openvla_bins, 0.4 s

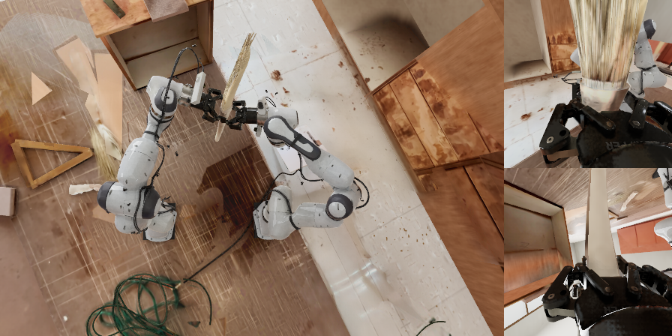R -133 -249 1452, -97 -7 22, -14 94 -30, 67. L -109 -257 1392, 89 25 37, -14 94 -30, 88. Camera 1842, 12 -15 -98

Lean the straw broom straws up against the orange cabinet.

141 126 129 127 129 133 77 107 121 120 128 128 128 254
